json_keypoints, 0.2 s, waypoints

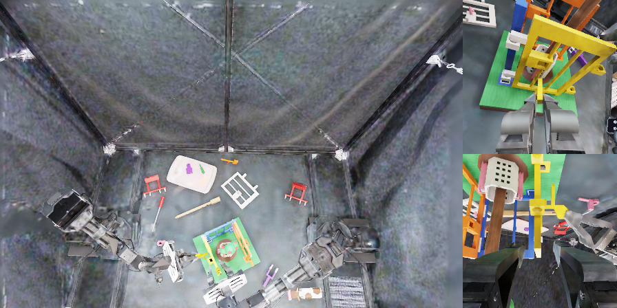R -132 28 189, 65 34 -68, -45 89 1, 32. L -94 111 114, 17 -79 -59, -83 -43 35, 6. Camera -197 -1 1249, 44 -2 -90, 2 -100 3
{"right": {"points": [-209.9, -12.5, 270.4, -120.3, 5.0, 188.4, -143.7, 51.0, 188.9]}, "left": {"points": [-114.1, 206.1, 184.0, -105.0, 105.4, 118.1, -83.5, 116.7, 108.9]}}

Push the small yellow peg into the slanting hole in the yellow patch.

{"right": {"points": [-205.6, -11.7, 263.9, -115.5, 5.7, 182.5, -138.5, 51.1, 182.6]}, "left": {"points": [-114.1, 206.1, 184.0, -102.5, 106.7, 117.0, -85.9, 115.4, 110.0]}}
